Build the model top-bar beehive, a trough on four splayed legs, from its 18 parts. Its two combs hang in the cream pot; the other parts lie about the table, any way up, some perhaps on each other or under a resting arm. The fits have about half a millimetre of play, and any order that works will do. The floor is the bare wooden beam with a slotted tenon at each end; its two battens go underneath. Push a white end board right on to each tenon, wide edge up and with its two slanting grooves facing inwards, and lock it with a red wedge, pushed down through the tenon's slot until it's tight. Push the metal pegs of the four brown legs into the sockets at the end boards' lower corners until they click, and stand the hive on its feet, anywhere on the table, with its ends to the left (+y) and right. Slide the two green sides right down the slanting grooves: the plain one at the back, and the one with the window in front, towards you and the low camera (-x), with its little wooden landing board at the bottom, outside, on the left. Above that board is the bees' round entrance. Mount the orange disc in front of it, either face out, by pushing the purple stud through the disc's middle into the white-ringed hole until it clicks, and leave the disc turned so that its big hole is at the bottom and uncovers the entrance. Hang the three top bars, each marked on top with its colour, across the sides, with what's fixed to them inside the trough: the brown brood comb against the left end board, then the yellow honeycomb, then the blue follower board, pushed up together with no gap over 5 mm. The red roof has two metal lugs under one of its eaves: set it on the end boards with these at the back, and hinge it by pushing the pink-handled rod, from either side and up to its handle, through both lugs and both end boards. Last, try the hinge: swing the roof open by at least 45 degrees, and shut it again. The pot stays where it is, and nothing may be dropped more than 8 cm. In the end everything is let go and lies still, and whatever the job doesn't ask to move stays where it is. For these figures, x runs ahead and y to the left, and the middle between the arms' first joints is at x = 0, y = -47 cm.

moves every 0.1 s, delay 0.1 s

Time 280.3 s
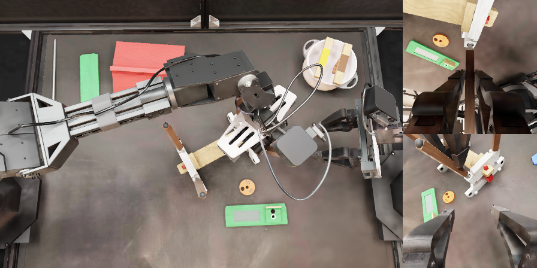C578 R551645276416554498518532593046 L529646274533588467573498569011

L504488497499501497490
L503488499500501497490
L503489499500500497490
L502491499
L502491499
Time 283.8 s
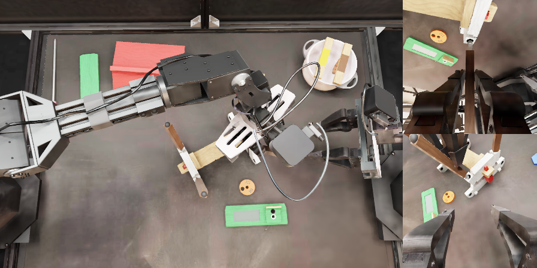C578 R551645276416554498518532593046 L530644273538586466573495568011

L500500500
L500502501
L500502502
L500502501
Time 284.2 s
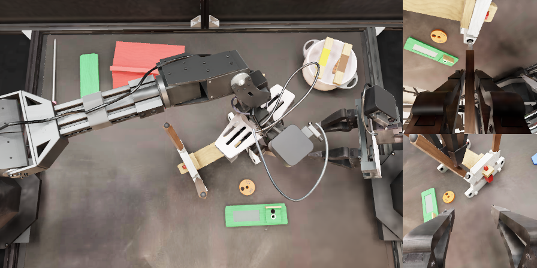C578 R551645276416554498518532593046 L529644273538586466573495568011

L500502501
L500501501500499502490
L500500502499499503490
L500502501
L500507501
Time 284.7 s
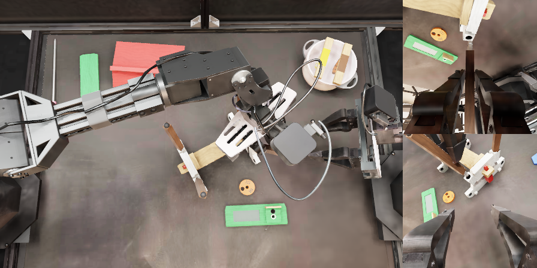C578 R551645276416554498518532593046 L530642274537586466573496569011

L500508501
L500509501
L500510502
L500508501
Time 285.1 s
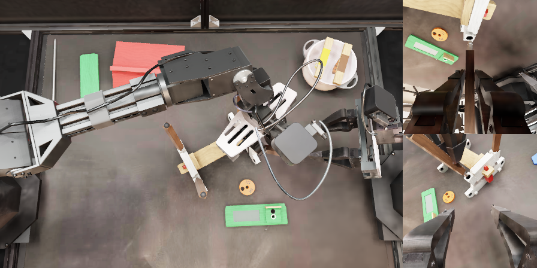C578 R551645276416554498518532593046 L530643274536586465573497569011

L500505502
L500504502
L499504502
L499505502
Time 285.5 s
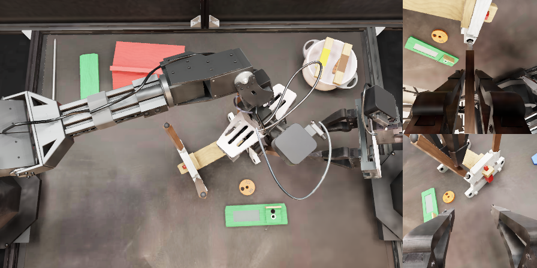C578 R551645276416554498518532593046 L530644274536587465573497569011

L498508502
L497510502
L497511502
L500500500500500500490
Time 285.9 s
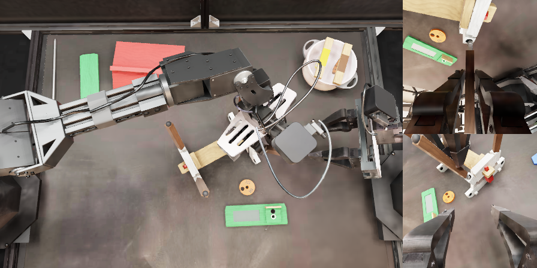C578 R551645276416554498518532593046 L530644274538586465572496569011

L500500500
hold
L500502501
L500503501
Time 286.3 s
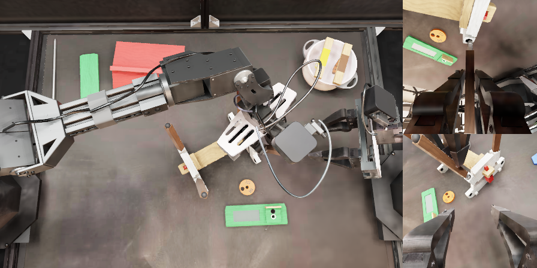C578 R551645276416554498518532593046 L530644274537586465572497569011

L500502500
L500502500
L500502500
L500501500
L500499499501500501490
L500499499
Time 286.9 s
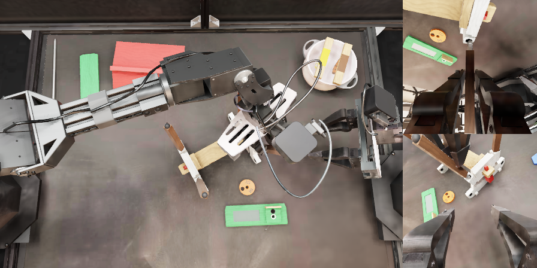C578 R551645276416554498518532593046 L530644274537586465572497569011

L500497499
L500497498
L500497499
L500498499
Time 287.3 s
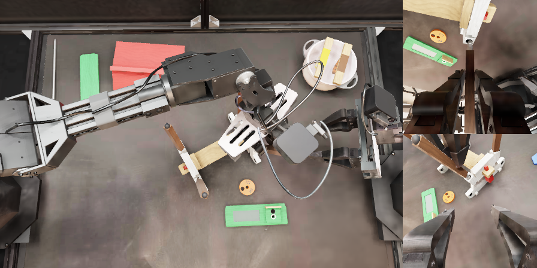C578 R551645276416554498518532593046 L530644274536587466572497569011

L500497499
L500498499
L500497499
L500496500
L500497499
L500497499
L500498499
hold
L500497499
L500498499
L500498499
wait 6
L500498500
hold
hold
hold
hold
L499500499499500501490
L498503500
L498507501
L499507502
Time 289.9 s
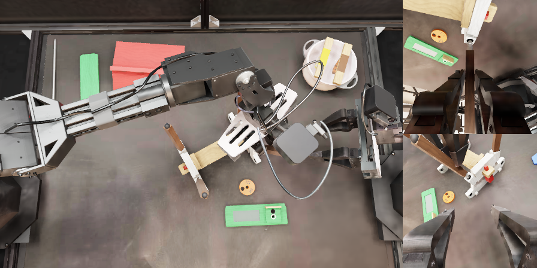C578 R551645276416554498518532593046 L530645274536587465572498569011

L499509503
L498509504
L498510503
L499511502
